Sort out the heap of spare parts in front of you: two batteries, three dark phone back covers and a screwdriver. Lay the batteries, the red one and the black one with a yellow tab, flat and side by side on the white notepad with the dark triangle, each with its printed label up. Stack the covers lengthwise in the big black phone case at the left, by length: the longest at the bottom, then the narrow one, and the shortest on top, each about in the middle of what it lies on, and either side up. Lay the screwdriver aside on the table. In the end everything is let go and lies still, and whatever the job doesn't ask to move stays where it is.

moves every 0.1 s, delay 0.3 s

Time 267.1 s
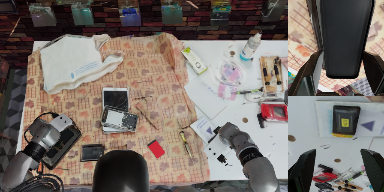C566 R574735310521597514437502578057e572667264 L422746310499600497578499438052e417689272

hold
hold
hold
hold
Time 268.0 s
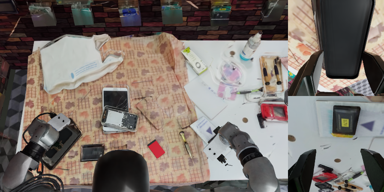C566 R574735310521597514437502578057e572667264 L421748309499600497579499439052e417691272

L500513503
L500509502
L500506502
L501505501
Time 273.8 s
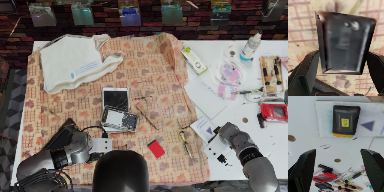C566 R574735310521597514437502578057e572667264 L452757304498600499504499400062e422696278

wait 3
L500496499
L500491499
L497478499499497500490
L494466502501493500490
L484457505501481499490
L475455506500472499490
L460464509500463499490
L451475511500459498490
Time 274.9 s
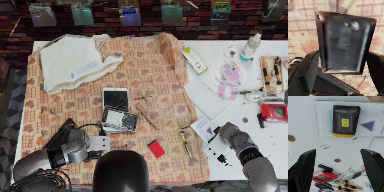C566 R574735310521597514437502578057e572667264 L448746304497600498518499402062e420691276

L447493512501458498490
L450506513502460498490
L464512512502469499490
L475511511503477500490
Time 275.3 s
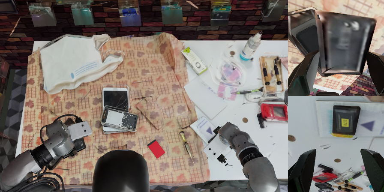C566 R574735310521597514437502578057e572667264 L432740306499600495557497418062e417687273

L489505508503488499490
L494500505502494500490
L498496504
L499496503
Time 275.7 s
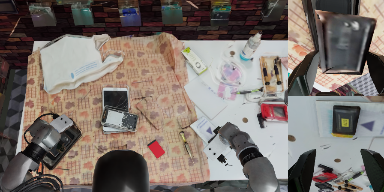C566 R574735310521597514437502578057e572667264 L422745308500600495579497439062e417690271

L500496503
L500496503
L500496503
L500496503
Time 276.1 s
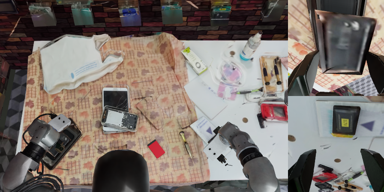C566 R574735310521597514437502578057e572667264 L422745308500600496579497439062e417690272

L500497503
L499497503
L499496503
L499496502
L499496502
L498503504
L497510505
L497514506
L497513506
L497509506
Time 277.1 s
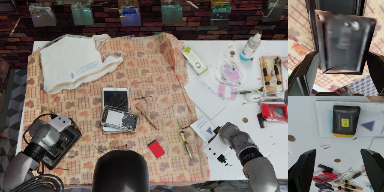C566 R574735310521597514437502578057e572667264 L422749308501600494579496439062e418692272

L497505505
L497502505
L498500505
L498498505
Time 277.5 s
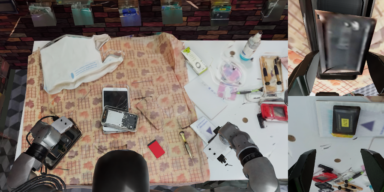C566 R574735310521597514437502578057e572667264 L422753309501600495580496440062e418694272

L498497504
L498497504
L498497504
L498497503
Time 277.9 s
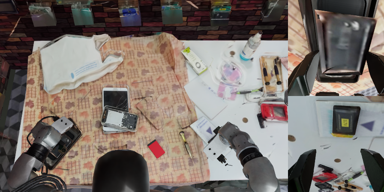C566 R574735310521597514437502578057e572667264 L422754309501600495580496440062e418695272

L498497503
L498497503
L499497503
L498497503
L499497503
L499497502
L499497502
L499497502
L498497502
L498497502
L499498502
L499498502
L499498502501500500514
L499498502501500500510
L499498502501500500507
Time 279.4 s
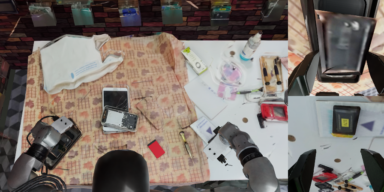C566 R574735310521597514437502578057e572667264 L422754309501600496580497440063e418695272

L498498502
L498498502
L499499501
L499494501
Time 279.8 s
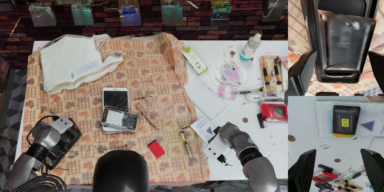C566 R574735310521597514437502578057e572667264 L422753309501600496579497439071e418695272

L499490501
L503479501500504500500
L507470500500508500500
L521468498500517501500
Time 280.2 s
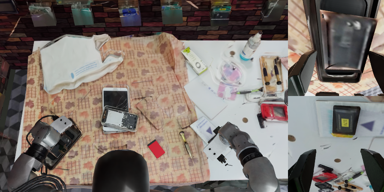C566 R574735310521597514437502578057e572667264 L422751310501600497579497439071e418693272

L535471495499525501500
L550482494498532501500
L557492493498534501500
L562500493499535501500
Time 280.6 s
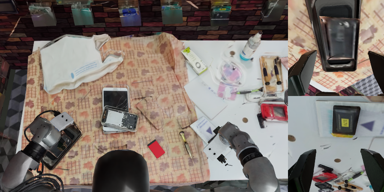C566 R574735310521597514437502578057e572667264 L428741311501600499567498426071e418688274

L563500493500535501500
L562500494500535501500
L561501495500535502500
L560501496500534502500
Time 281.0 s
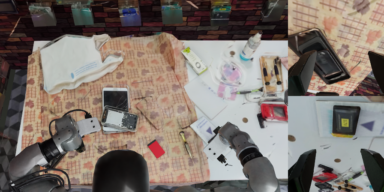C566 R574735310521597514437502578057e572667264 L451738309500600498529498404071e424687282

L561501496500534502500
L561500497500534501500
L561500498501534501500
L561500499501534501500
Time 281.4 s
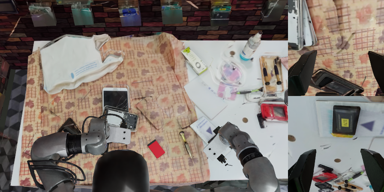C566 R574735310521597514437502578057e572667264 L475738307499600498484498401071e439687293

L561500500501534501500
L557504501501533500500
L552509502501531500500
L536512503501524500500
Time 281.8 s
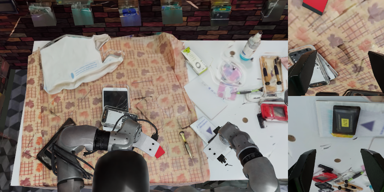C566 R574735310521597514437502578057e572667264 L501739305498600498439498421071e458686298

L523512505502517500500
L510507505502509500500e510497498
L505502502501504500500e506495499
hold
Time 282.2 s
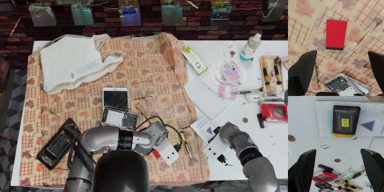C566 R574735310521597514437502578057e572667264 L513743305498600499420498440071e468687297

L501499499
hold
hold
hold
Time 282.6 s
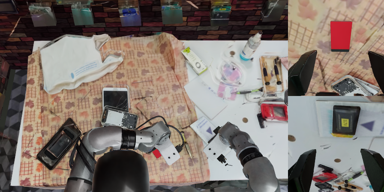C566 R574735310521597514437502578057e572667264 L514744306498600500418499443071e470687297

hold
hold
hold
hold
hold
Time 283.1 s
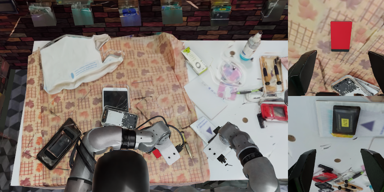C566 R574735310521597514437502578057e572667264 L514743306498600500418499442071e470686297

L501508499500500500482
L501516500500500500482
L500524500500500500491
L500527501
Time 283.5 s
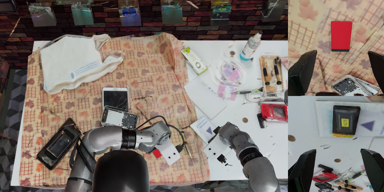C566 R574735310521597514437502578057e572667264 L514744306498600500418499443063e470687297

L500524502
L499520503
L499515503
L499511501
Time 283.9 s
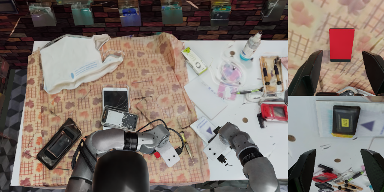C566 R574735310521597514437502578057e572667264 L515752305499600499418498442054e472691296

L499508501
L499506500
L500504500
L500502500
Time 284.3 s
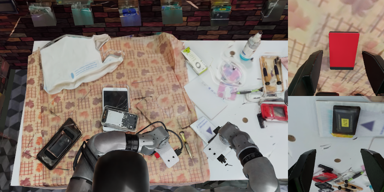C566 R574735310521597514437502578057e572667264 L514757306499600499419499442054e472694295

hold
hold
hold
hold
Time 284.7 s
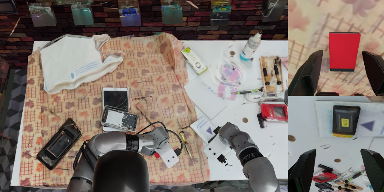C566 R574735310521597514437502578057e572667264 L514757306499600499419499442054e472695295

L499501499500501501460
L500501500500500501460
L500501500500500500460
L499501500500500500462
L500501500500500500462
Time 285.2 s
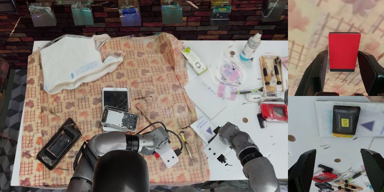C566 R574735310521597514437502578057e572667264 L514757306498600500418498442038e472695295

L499501500500500500462
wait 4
R500500500500500500506 L499496500
R500500500500500500506 L499492500
R493499500500499505500 L500482500500500497490
R486499500501499509500 L501473500500499494490
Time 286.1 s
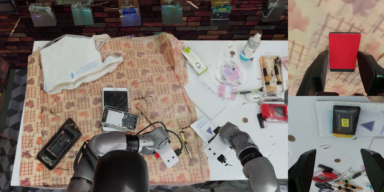C566 R574735310521597514437502578060e572667263 L514757306498600500418499443038e471694295

R470497502502498521500 L499471499499499484490
R458494503503497529500 L498472497498499474490
R448492504503496536500 L497473497499499465490
R444490504503496539500 L500473495500501460490
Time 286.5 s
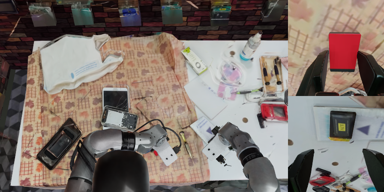C566 R570735309511598514436496577062e572667263 L512750307505600501419505442038e464692296

R442491504503496540500 L501471496500501458490
R442492502502496541500 L503468497501501457490
R443491502502496541500 L502466499502501456490e456522467
R444489502502496540500 L501464500502500456490e466522466
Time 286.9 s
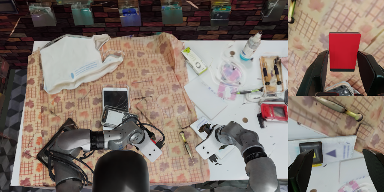C566 R551732311466593517441465573062e572669265 L507744308546589502432536436038e443696293

R445488503502497540500 L499463503504500456490
R446487503502497540500 L495462507504499457490
R449487504502497539500 L493464505503499458490
R452486505503497537500e490545514 L491466505503498459490
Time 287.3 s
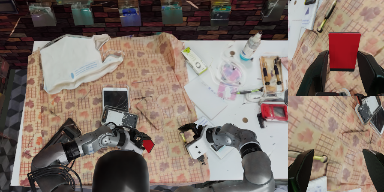C566 R531731311426566515460440569062e571676271 L506736308583556504460564434038e429703282

R465489504503498527500e491538508 L492472504502498468490
R477488506504500520500 L493479504502499477490
R489489506504500510500 L495486503501499488490
R495494502502500505500 L498491501501499494490
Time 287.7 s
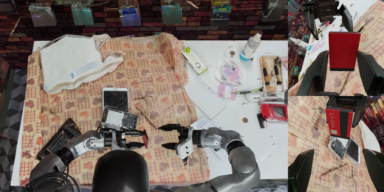C566 R513729311404527511488429569062e569688276 L504727309599513507495576435038e428709276

R500497500 L499494501500499497490
R499498499 L500495500
R499498499 L500496501
R499498500 L500495501
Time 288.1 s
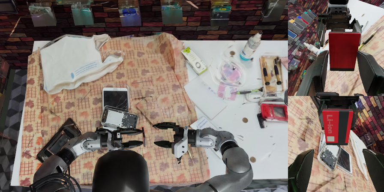C566 R511727313403519513494425566062e567693277 L502725310600504508502577436038e429711276

L500495501
L500495501
R499498499 L500495501
R499498499 L500495501
R499498500 L500495501
L500495501
L500495501
L500497500
L500497500
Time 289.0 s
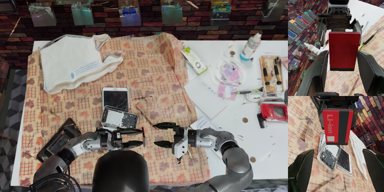C566 R511727313403519513494425566062e567694277 L502725310600504508503577436038e429711276

L500497500
L500498500
hold
hold
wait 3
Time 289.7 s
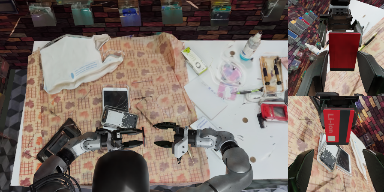C566 R511727313403519513495425566062e567694277 L502724310600503508503577436038e429711276

R491502501
R481504502501499501500
R478505502501499502500
R480505502
R487503502
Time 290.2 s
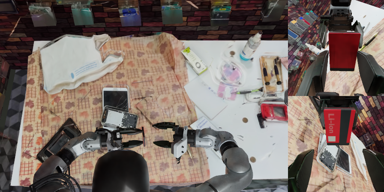C566 R507727313402517513496425567062e566695278 L502724310600503508503577436038e429712276

R489502501
R493501501
R494501500
R497501499
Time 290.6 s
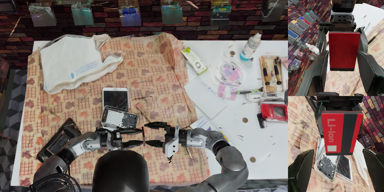C566 R502728314402516513497425566062e565696279 L502724310600502509504577436038e429712276

R497501499
R498500499
hold
hold
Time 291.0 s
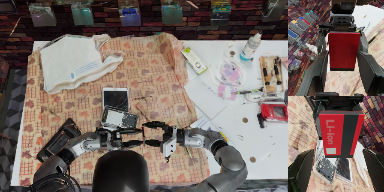C566 R501728314402516513497425566062e564697279 L502724310600502509504577436038e429712276

hold
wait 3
R500501499501500500460
R500500499501500500460
R500499500501500501460
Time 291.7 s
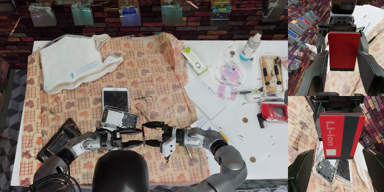C566 R501729314402517512496425566055e564697279 L502724310600502509504577436038e429712276

R501500500500500500462
R501500500500500500463
R501501500500500500463
hold
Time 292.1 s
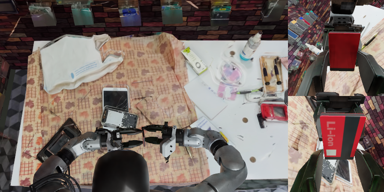C566 R501728314402516512496424565038e564697279 L502724310600503508503577436038e429711276

hold
hold
hold
L500500500500500500516
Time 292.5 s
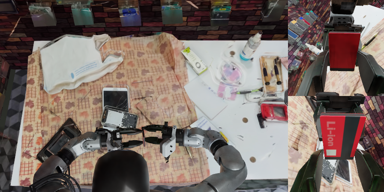C566 R501728314402516512496424565038e564697279 L502724310600503508503577436038e429712276

L500500500500500500516
L500500500500500500513
hold
hold
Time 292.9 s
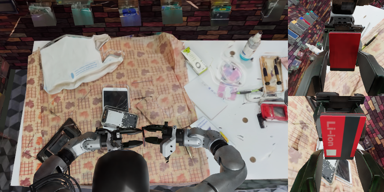C566 R501729314402517512495424565038e564697279 L502724310600502509504577436052e429712276

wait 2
R504498500 L496500500
R508498499 L492500499
R520499500499501495490 L482500498496499503500
R530501502499502489490 L474501498491497506500
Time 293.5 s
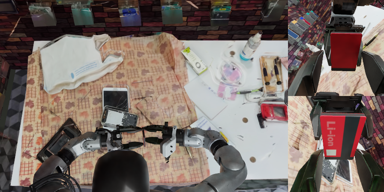C566 R502729314402517512495424565038e565696279 L502724310600502508504577436053e428710275

R540507506498504479490 L469500495482493511500
R544511508497504471490 L469500493475491514500
R547514511496505466490 L468499491470489517500
R548516511496505464490 L470500491467489517500
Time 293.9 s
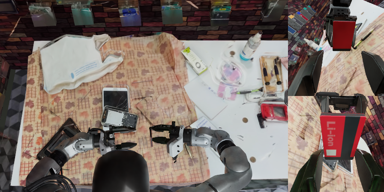C566 R511730314406530514486426565038e567691277 L493724309599511512501571429053e423705272

R550518511495506463490 L469500491467489518500
R553518511496507462490 L469502491467488518500
R554518511496507462490 L468503490468488518500
R556518511496506460490 L468503490468489518500
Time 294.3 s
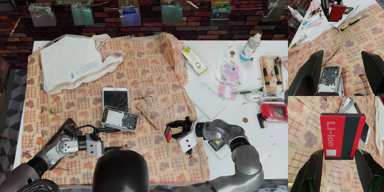C566 R531735319432572517457442569038e570681275 L479724307589542516500537407053e414688264

R557517511496506460490 L475503493475491514500
R559516512497506459490e497505506 L481503495482493510500
R556515512497506461490e496509509 L488503497490496506500
R553510515499505463490 L493501500496497503500
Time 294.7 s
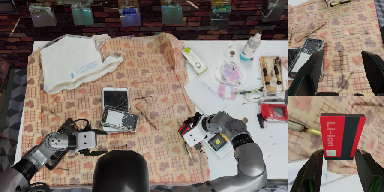C566 R546739323467593517442466574038e570678276 L470724305578561510506508401053e413680260

R543505513500504470490 L496501502
R536504509500504477490 L497500502
R522501505500503487490 L497500503
R512498504501501493490 L497500503
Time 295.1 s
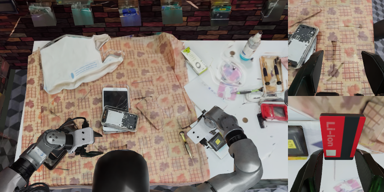C566 R562745326508599514436494577038e568680278 L468724303576565506509499400053e413678260

R507497503501500497490 L497500503
R505498503 L497500503
R504498503 L497500503
R504497503 L497500503
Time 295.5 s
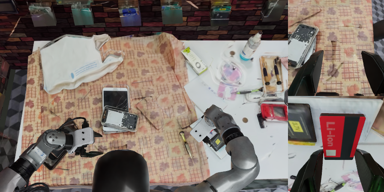C566 R566745327518598513437501578038e567681280 L468724303575565506509499400053e413678260

R503498503 L497500503
R503498503 L497500503
R504498503 L497501502
R504498503 L498501502
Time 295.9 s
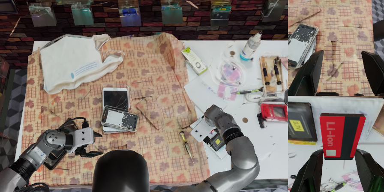C566 R566745327518598513437501578038e567681280 L468724303575565506509499400053e413678260

R504497503
R503498503
R503498503
R504505503502500498490
R505513504502500497490
R506517504501501497490
R507516503501501497490
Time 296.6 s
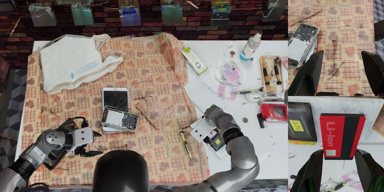C566 R566747327517598514437500578038e567682281 L467724304575566507510499401053e413678260

R508512502501501497490
R507509502501501497490
R506505502501500497490
R506503501
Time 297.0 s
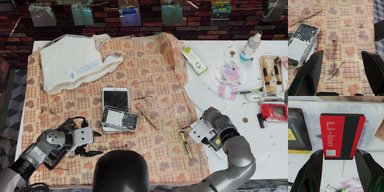C566 R566752328518597514437500578038e566684282 L467724304575565507510499401053e413678260

R506502500
R505501500
R504500501
R504500501
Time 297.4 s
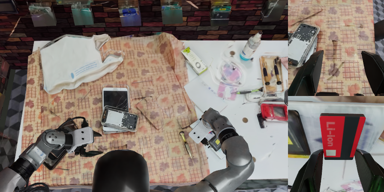C566 R566754328519597515437500578038e565685282 L467724304575565507510499401053e413678260

R504500501
R505500501
R505499501
R504499501
R504499501
R504499501
R504499501
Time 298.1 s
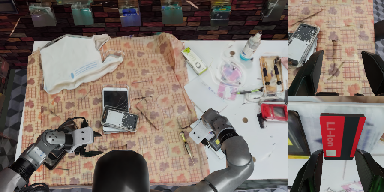C566 R567754328519597515437501578038e565685282 L467724304575566507510499401053e413678260

R504499501
R504499501
R504499501
R503499501
R502499501
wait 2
R501499501500501500514 L493501501500501504500
